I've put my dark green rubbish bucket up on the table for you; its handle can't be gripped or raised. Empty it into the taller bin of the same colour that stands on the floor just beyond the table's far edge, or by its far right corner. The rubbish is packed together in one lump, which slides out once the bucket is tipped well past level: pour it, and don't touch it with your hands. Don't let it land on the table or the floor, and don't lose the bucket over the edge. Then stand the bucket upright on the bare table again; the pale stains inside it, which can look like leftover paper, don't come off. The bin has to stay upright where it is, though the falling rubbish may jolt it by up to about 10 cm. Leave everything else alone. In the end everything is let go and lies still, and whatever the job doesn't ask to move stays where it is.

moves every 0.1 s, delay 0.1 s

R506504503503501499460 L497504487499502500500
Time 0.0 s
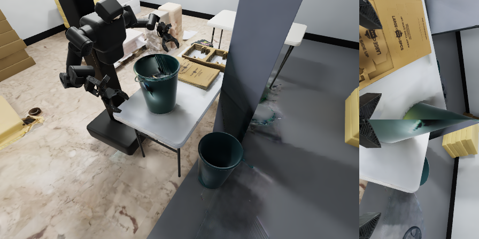C548 R418698455580558483479501402108e312686517 L485699630547560435420498440108e370653679

R511508505506501499460 L493507474498504500500
R520514511511502498460 L488511454496508499500
R526518512514503497460 L485515442495510498500
R530519515516503496460 L482516435494511499500
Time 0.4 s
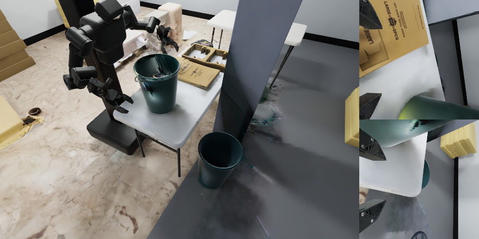C548 R422702458580558487476512404068e317688517 L482703618543557430416497446108e372655678

R529518514517504497460e532511501 L481516435493512499500
R529517515518504497460e533509501 L482515435493513499500
R528517513518505496464 L482517436493513499500
R528517514521505495476 L483515436492514498500
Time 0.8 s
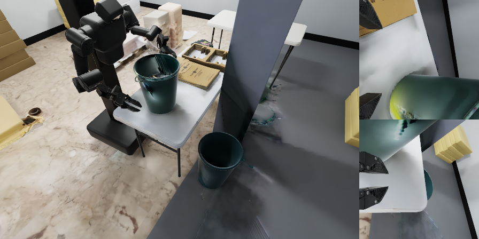C548 R435711465582557498471540413011e331693518 L475710588530548418407495463108e380663677

R528517515523505495490 L482515436492515499500
R524517509524507496500 L483514438492517499500
R522517510526508496500 L484513439491518498500
R518515510528508497500 L487511447490519498500
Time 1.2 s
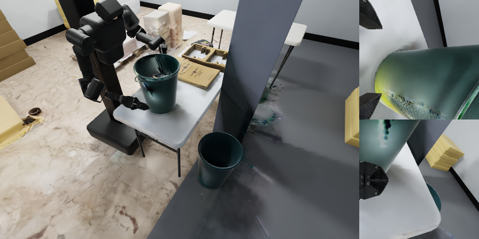C548 R447717473586549511469570436000e339694518 L468716563510537408401494487108e393673672

R515514511528507497500 L488508454490519498500
R512509507524506496500 L494505467492515497500
R508506507521505497500 L496503476493513498500
R504503504516504498500e495499497 L498501486495510499500
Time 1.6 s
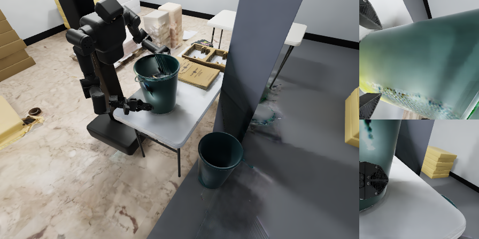C548 R452720478590539520468589468000e341694516 L464719548488525404401497512108e406681663

R502503503512503498500e491499497 L500500490496508499500
R500504504508502500500 L500499494497506499500
R500504504506501500500 L500500496498504499500
R501501502503501499500e491499496 L500500498
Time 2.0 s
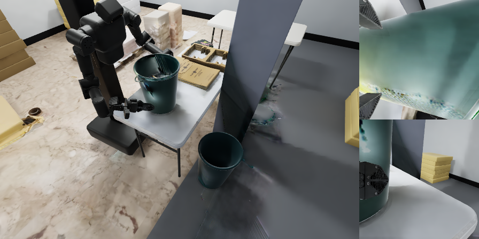C548 R452721479591535522469593481000e339694515 L464719546479521405402500521108e411683659

Re490499495
R499502503
R500500502
hold
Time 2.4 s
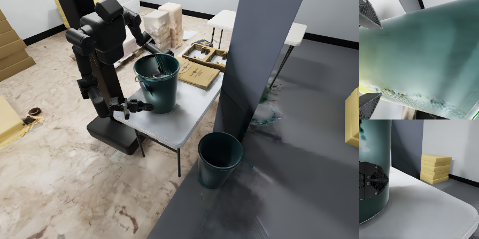C548 R452721479591535522469593482000e337693515 L464719545479521405402500521108e411684658

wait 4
R504499505500499500500 L500498495500499500500
R509497511500498500500 L499497488500498500500
R508498511e491498494 L498498489
R505498512e484497494 L498499490
